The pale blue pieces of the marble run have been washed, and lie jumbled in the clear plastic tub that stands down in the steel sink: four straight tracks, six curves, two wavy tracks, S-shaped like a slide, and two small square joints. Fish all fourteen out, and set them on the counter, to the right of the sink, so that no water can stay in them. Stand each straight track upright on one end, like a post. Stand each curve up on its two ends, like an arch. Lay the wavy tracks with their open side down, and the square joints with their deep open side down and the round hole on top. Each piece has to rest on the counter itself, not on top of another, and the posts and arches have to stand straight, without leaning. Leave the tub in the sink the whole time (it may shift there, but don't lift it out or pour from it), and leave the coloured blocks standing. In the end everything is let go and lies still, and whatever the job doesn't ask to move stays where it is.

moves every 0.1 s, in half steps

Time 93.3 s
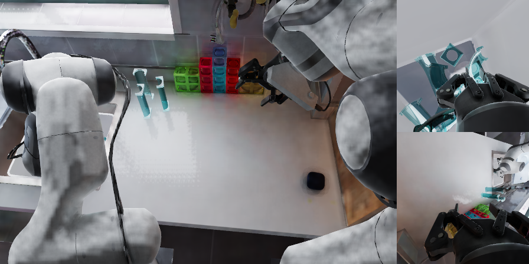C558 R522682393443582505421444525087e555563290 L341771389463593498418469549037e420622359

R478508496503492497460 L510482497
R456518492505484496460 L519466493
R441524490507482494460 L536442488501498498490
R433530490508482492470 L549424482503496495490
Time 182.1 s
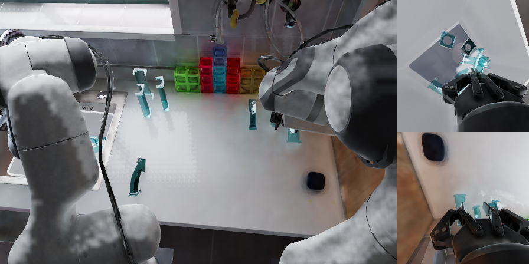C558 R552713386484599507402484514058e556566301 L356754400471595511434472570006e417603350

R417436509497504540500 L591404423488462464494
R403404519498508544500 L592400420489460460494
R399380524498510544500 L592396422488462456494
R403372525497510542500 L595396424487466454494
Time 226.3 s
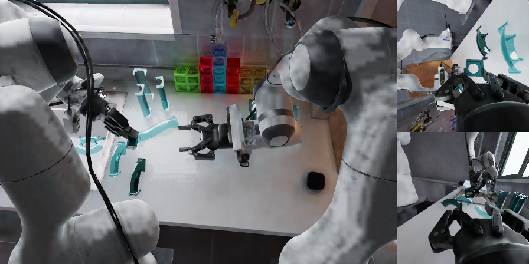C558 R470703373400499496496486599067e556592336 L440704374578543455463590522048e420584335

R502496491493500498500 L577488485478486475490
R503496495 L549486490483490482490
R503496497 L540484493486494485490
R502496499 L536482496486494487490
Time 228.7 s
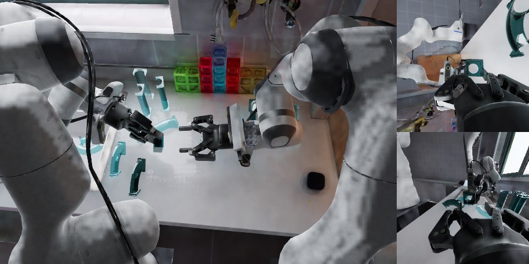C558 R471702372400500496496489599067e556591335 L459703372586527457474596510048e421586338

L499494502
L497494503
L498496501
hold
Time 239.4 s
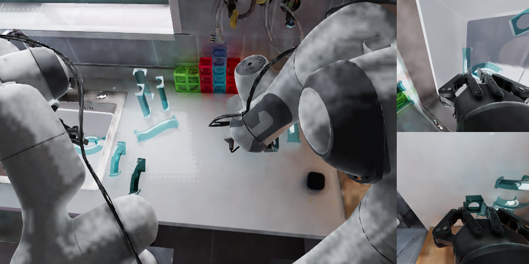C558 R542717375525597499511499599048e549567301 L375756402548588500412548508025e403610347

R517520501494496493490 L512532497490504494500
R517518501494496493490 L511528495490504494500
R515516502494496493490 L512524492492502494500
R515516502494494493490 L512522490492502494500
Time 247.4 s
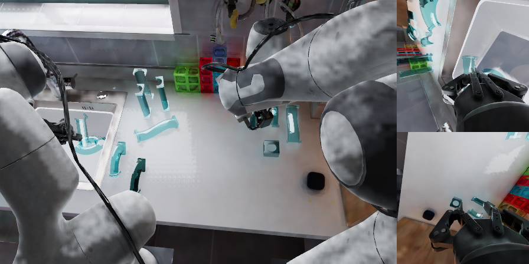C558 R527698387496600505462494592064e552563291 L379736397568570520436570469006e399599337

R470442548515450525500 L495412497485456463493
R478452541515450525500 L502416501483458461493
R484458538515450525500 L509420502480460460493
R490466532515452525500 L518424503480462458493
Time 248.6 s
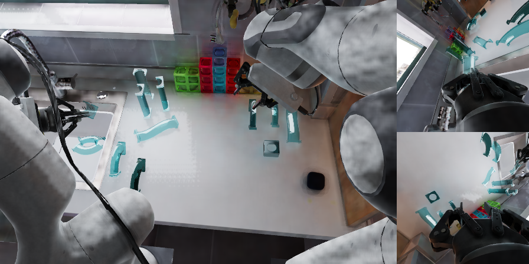C558 R520683391452588507422454542064e555562286 L397709403583535542507570429006e399591330

R516490514522456527500 L586462509466474460493
R517496516516470518500 L578460505466474460493
R518504520511482509500 L571460503468474459493
R515508523505492503500 L565460501467474457493
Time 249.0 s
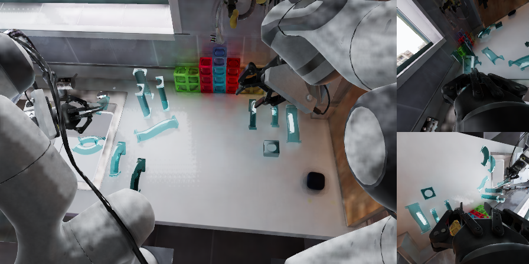C558 R520681390443582505422444527064e556562287 L408704405584525548529555421006e402588329

R511510524 L560460498467474457493
R511512526 L555460495467476455493
R513512525 L551460496469476455493
R512512521 L548460495469478455493
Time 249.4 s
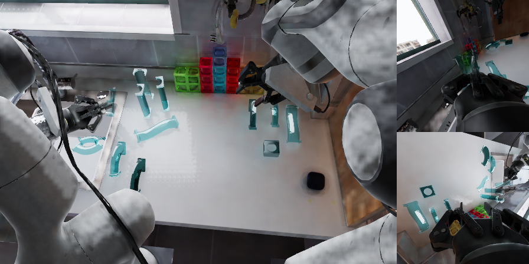C558 R521681391443582505421444526064e556563288 L417700405582515555548534419006e404585327

R511510516 L546462495471480454493
R507506509 L543464496471482456493
R503500503 L539468497474484458493
L526476497481488470493
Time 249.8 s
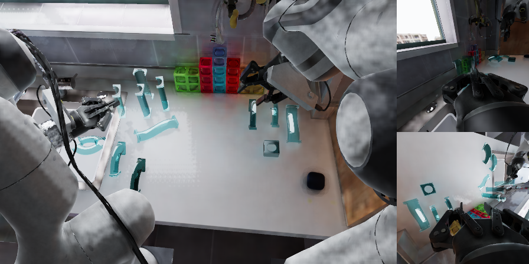C558 R522683393443582505421444526064e556563291 L424696405579506561560513421006e405584327

R499496496 L518484497485492475493
R499496496 L514490498487494477493
R499496496 L506498500491494482493
R499496496 L501506502494496487493
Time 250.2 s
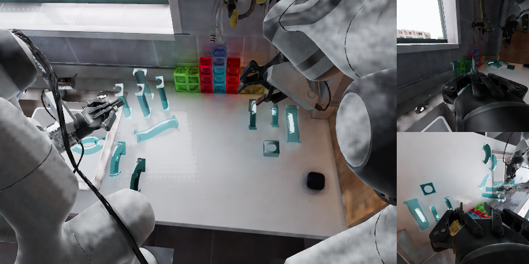C558 R522682394443582505421444526064e556563291 L427695404578502563562503422006e406584327

R499496496 L497508503496498493493
R499496496 L495512504498498494494
R499496496 L493518504498498494494
R499498496 L493522504498498494494
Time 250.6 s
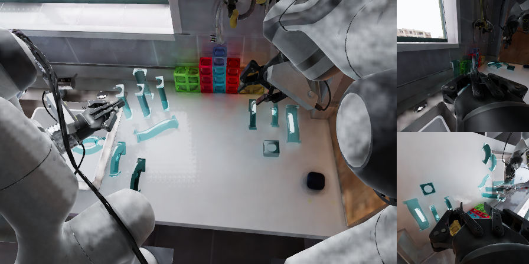C558 R522682394443582505421444525064e556563291 L427696404578502563563502422006e406584327

R499498496 L493526506
R501500496 L491522507
R501502496 L492516508
R501502496 L490512509
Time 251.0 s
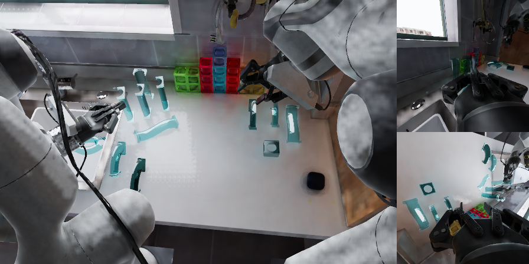C558 R522682393443582505421444525064e556563290 L428698403578502563563500422006e405585328

R501502496 L490510509
L490510509
L490510509
L490508509
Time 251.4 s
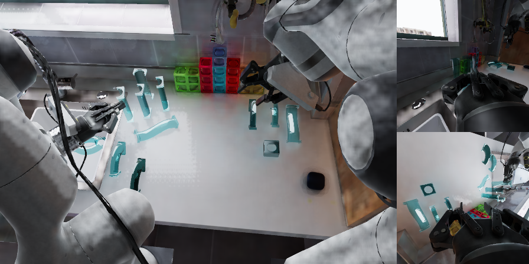C558 R522682393443582505421444525064e556563290 L427698404577501563563500423006e404586328

L493506506
L497504503
hold
hold
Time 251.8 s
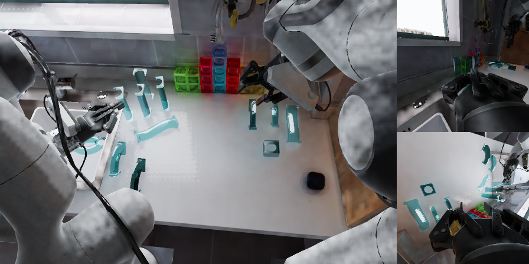C558 R522682393443582505421444525064e556563290 L426699405577500564564500423006e403588329

L501496498
L501496498
L501496498
L501498498
L501498498
L501498498
L501498498
L503506497499502498494
L504514499501502498494
L504520499503502495494
L504526499
L502528499
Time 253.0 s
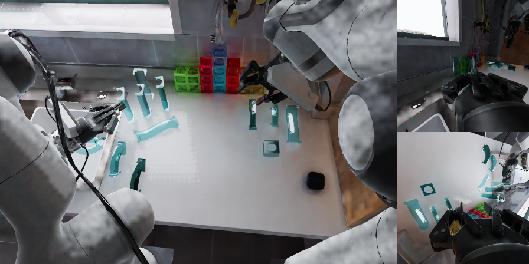C558 R522682393443582505422444526064e556563290 L427700405577499563563500423006e402589330

L501528502
L499526502
L499524502
L499524502
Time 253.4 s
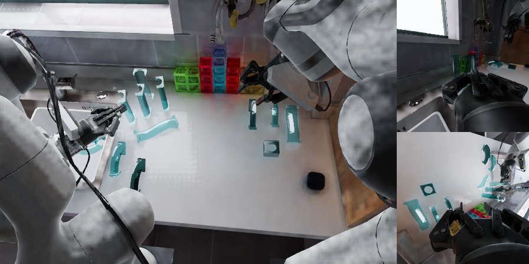C558 R522682393443582505422444526064e556563290 L427703405577498563563500423006e401592331

L499524502
L499520502
L499516502
L499512502
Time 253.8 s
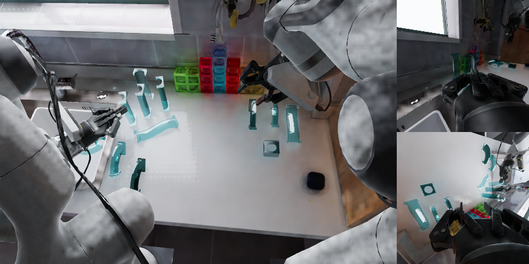C558 R522682393443582505422444526064e556563290 L427705405577498563563500422006e400593332

L499508502
L498506501
L500504500
L499504498499500498514
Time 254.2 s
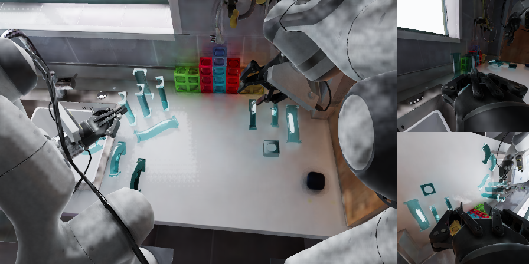C558 R522682393443582505422444526064e556563290 L427706405577497563563500423006e399594333

L501502498500500500510
L501502498500500500510
hold
hold
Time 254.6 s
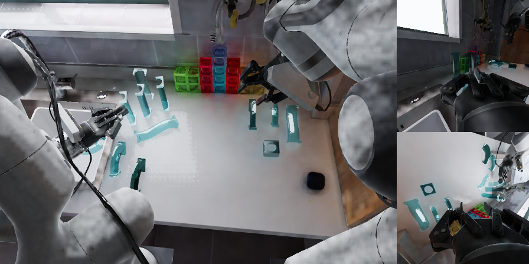C558 R522682393443582505422444526064e556563290 L427706405577497563563499423015e399595333

hold
hold
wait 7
L481500483
L459500466
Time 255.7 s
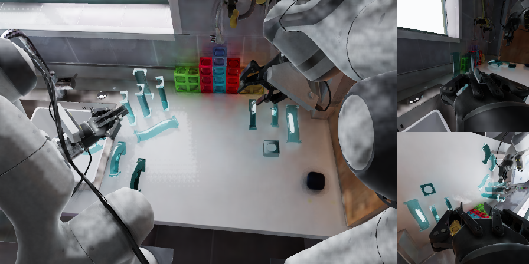C558 R522682393443582505421444526064e556563290 L426706404578497563563499422015e398595333

L437502453500502508500
L421504447502504514500
L416506453506510528540
L416504459508516537540
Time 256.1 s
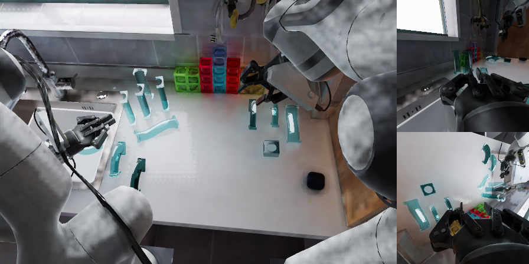C558 R522682393443582505421444526064e556563290 L415708396579502561561506421023e395594329

L420502468510522543540
L423502472509524547540
L425506475510526549533
L425512477510528549523
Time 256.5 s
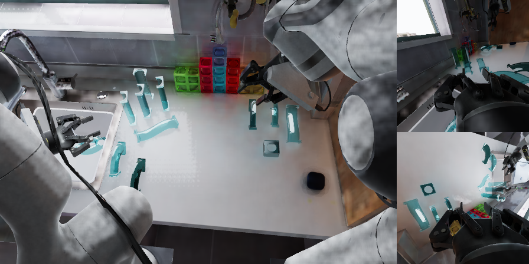C558 R522682393443582505421444526064e556563290 L404708390585515551547523415060e395593327

L426522479508530550514
L426530481508530550505
L425540484508530550500
L425546486506530550500
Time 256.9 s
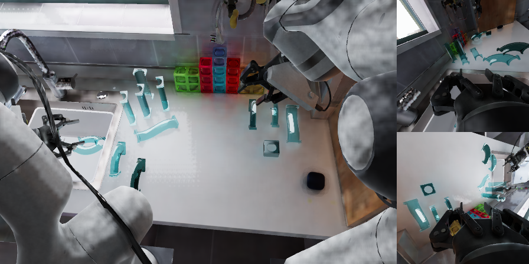C558 R522682393443582505421444526064e556563290 L393711386586532539527536411069e395592327

L426556489504530551500
L425564492504528551500
L428574495501526549500
L429582497501526549500
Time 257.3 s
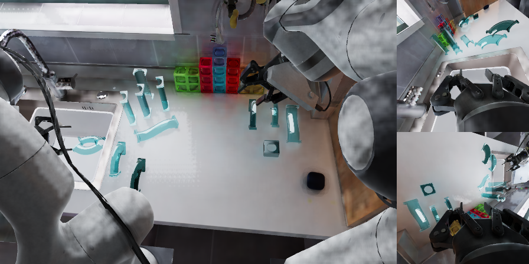C558 R522682393443582505421444526064e556563290 L382718384581551529505543410069e396592328

L431588499499524548500
L434590500497522549500
L434590500497522549500
L434588500497522549500
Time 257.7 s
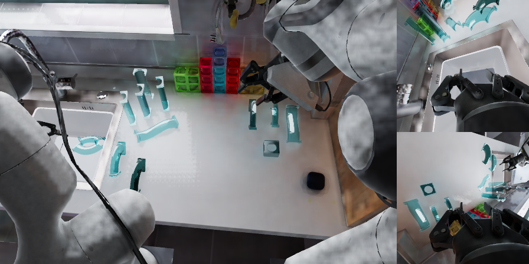C558 R522682393443582505421444526064e556563290 L373730383570569520485542410069e398595332

L435584499497526549500
L437580499496528547500
L439574498496532547500
L441568498496534545500
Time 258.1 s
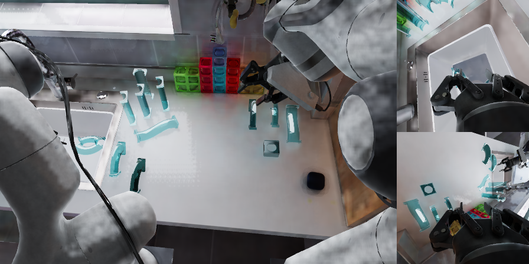C558 R522682393443582505421444526064e556563290 L365741381555583511464536414069e400597337

L443562497495538543500
L447558496495540541500
L449552496494542537500
L451548495493544535500
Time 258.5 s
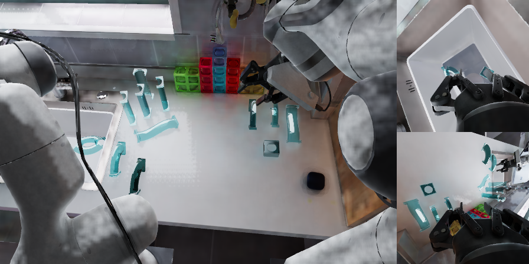C558 R522682393443582505421444526064e556563290 L359748380541591499441525423069e403600341

L453544496493542533500
L453540496492542531500
L460534499493538527500
L462528498492534523500
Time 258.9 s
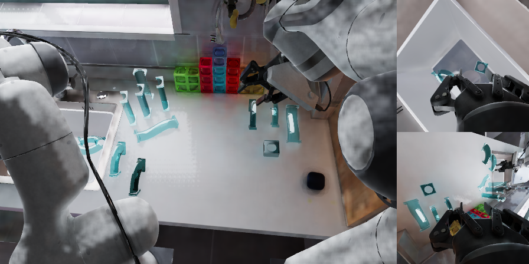C558 R522682393443582505421444526064e556563290 L354753378528595489424515437069e406604345

L467524501493530519500
L469520500492526517500
L471518502492526517500
L471518502494524516500
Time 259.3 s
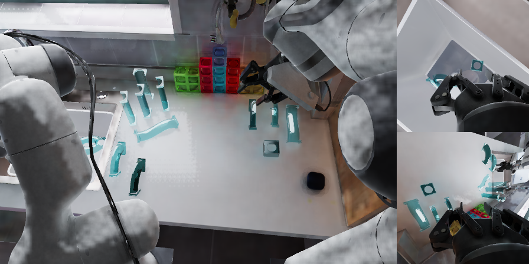C558 R522682393443582505421444526064e556563290 L351756377520596482415508448069e408606348

L474516503494526514500e513520517
L473516501492526515500
L478512504495518512500
L483508507498510509500
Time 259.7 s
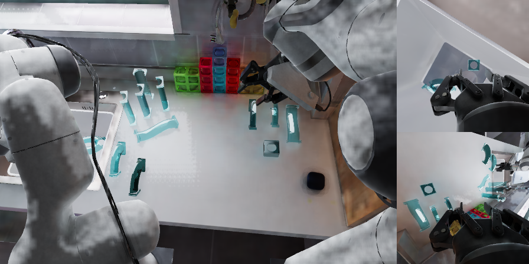C558 R522682393443582505421444526064e556563290 L349758377514596476409503458069e409608349

L486506508500504508500
L488504508500502508500
L488502508500502506500
L490502507500500506500
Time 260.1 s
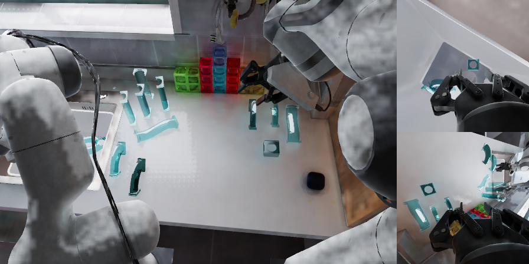C558 R522682393443582505421444526064e556563290 L349758377513596476409502460069e409608349

L491502507
L495502505
L497502503
hold
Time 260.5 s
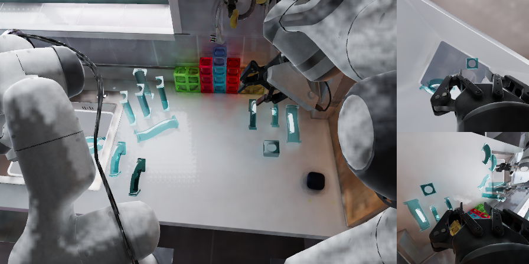C558 R522682393443582505421444526064e556563290 L348758377511596476408500461069e410609350

hold
hold
hold
L503500503
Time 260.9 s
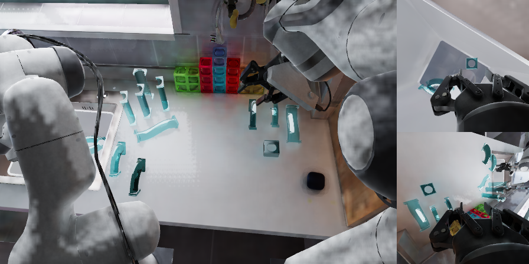C558 R522682393443582505421444526064e556563290 L347758377510596476408500460069e410609350

L503500503
hold
hold
hold
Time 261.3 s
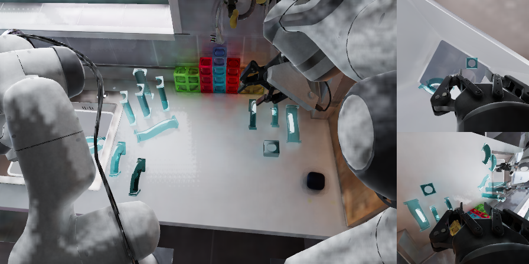C558 R522682393443582505421444526064e556563290 L347758378511597476409500459069e410609350

hold
L510514499501502504500
L518528497502504508500
L505538488501502510500
L493542475501502510500
L489540482500498500500
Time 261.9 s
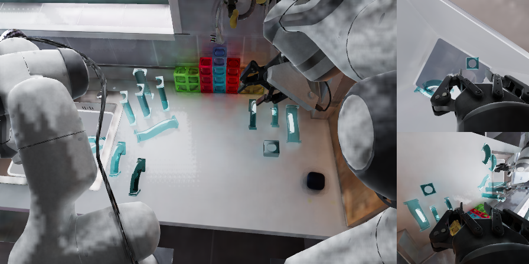C558 R522682393443582505421444526064e556563290 L348763377507597476408496460069e411612352

L492538492500496492500
L494534500501496489500
L499534502502498491500
L502532499500500492500
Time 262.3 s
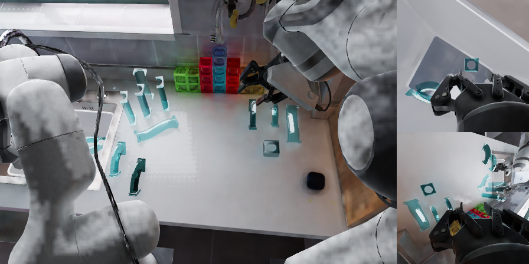C558 R522682393443582505421444526064e556563290 L346768376508597476409497458069e408616352

L508528498500502492500
L508524498500502494500
L508520498500502494500
L506518498501502496500
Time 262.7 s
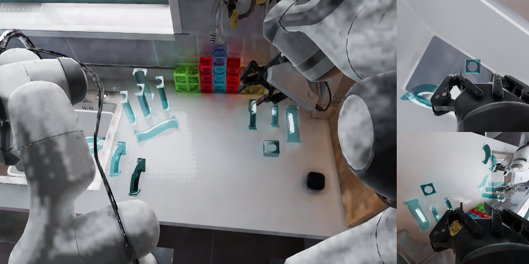C558 R522682393443582505421444526064e556563290 L347772375509597475409498458069e407619353

L504518499
L504518499
L501518498
L500514500
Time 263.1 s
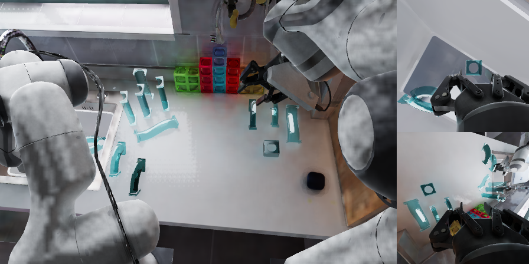C558 R522682393443582505421444526064e556563290 L348774374510596475409498458069e407620353

L500510500
L499506502
L499504502
L499504504
L499504502
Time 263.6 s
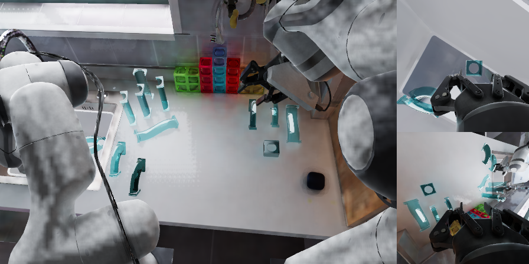C558 R522682393443582505421444526064e556563290 L348775374510596475410498457069e407621353

L499502502503502497460
L498502501503502497460
L498500501501502498460
L500500500502502499460
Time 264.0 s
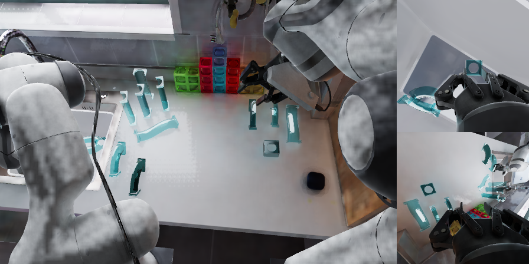C558 R522682393443582505421444526064e556563290 L347775374511597476409500458048e405621353

L502498501500502500460
L504500501500500500460
L504500499500500500460
L504500499
L504500499
L504500499
L504500499
L504498499
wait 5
L507482509
L511464518
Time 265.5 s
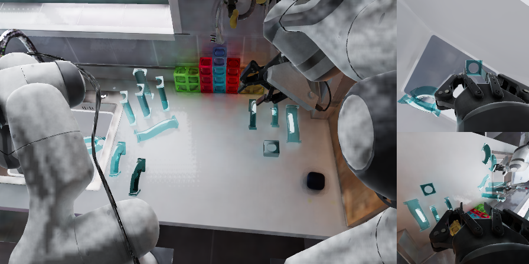C558 R522682393443582505421444526064e556563290 L348775375511597477409500459047e406620353

L523430531503500497490
L534396540505500495490
L555372524516502483490
L574360504526506474490
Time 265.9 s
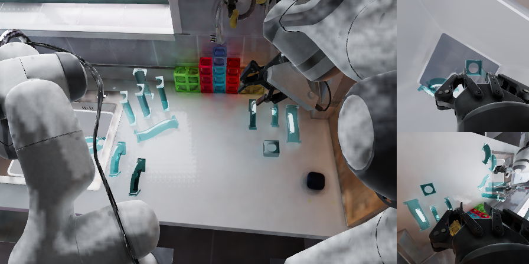C558 R522682393443582505421444526064e556563290 L352765383512598482408504461047e408613351

L588360480534508466490
L596362465539510462490
L603360461534514466490
L610356461529516471490
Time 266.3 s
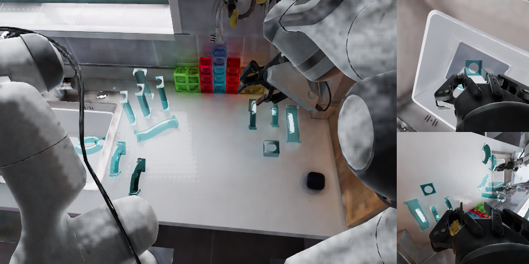C558 R522682393443582505421444526064e556563290 L365750380526596498408524469047e408595340

L586386472519512480490
L592386478510512485490
L596384479504514486490
L608376478497518490490
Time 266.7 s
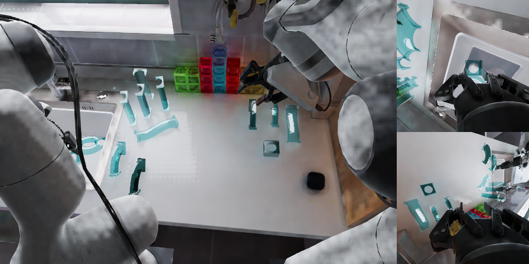C558 R522682393443582505421444526064e556563290 L378735379533594502408533477047e413582329

L614366476490522494490
L616360476483520499490
L615358474477518500490
L610366471474516503490
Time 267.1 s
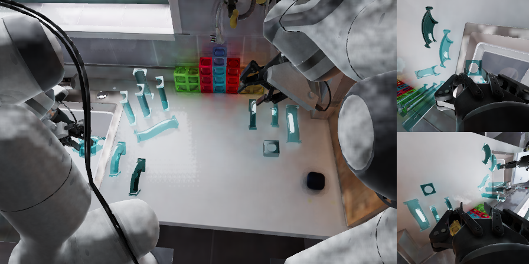C558 R522682393443582505421444526064e556563290 L396719378534594492407533487047e424571318

L605374468473516508490
L593396468476514509490
L583412470478512510490
L574430469482510511490
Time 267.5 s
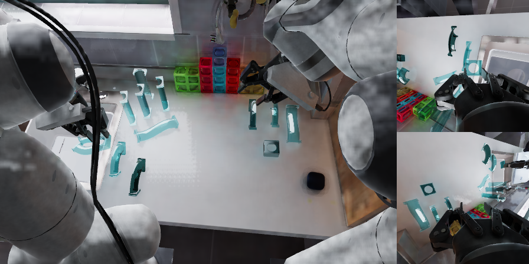C558 R522682393443582505421444526064e556563290 L413706376530593480405530494047e432566308

L570442470483508513490
L570454468485508514490
L572462469486508516490
L572476469491508519490
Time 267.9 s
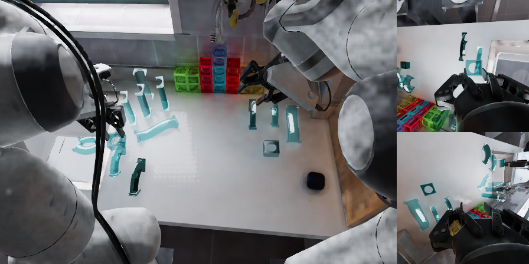C558 R522682393443582505421444526064e556563290 L426702374524593474403525499047e437564302

L572488469494508522490
L566504469496508524490
L561516474501506527490
L556526478505506526490
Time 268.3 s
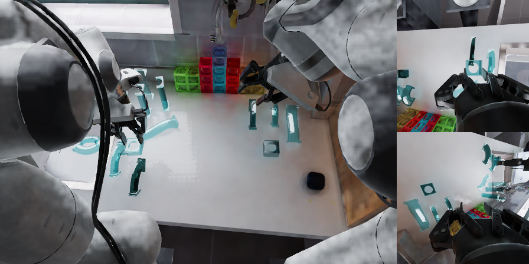C558 R522682393443582505421444526064e556563290 L440704369515594471402517505047e440563299

L553530481507504525490
L546528485506504523490
L539524489506502523490
L528518496505502519490
